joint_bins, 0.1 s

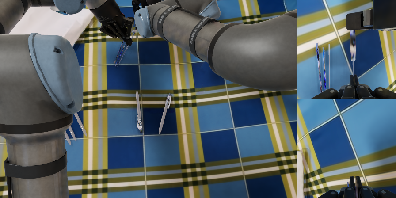R joints -69 -135 -76 -37 111 47, 781 -45 51, 19 46 -87, -34 -80 -50, 6. L joints -94 -136 -67 -78 62 22, 701 -5 51, -19 -46 -87, -34 -80 50, 1. Camera 2 -2 844, 51 -5 -86, -9 -100 1

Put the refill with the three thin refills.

127 127 131 125 128 127 0 128 131 125 128 128 128 0
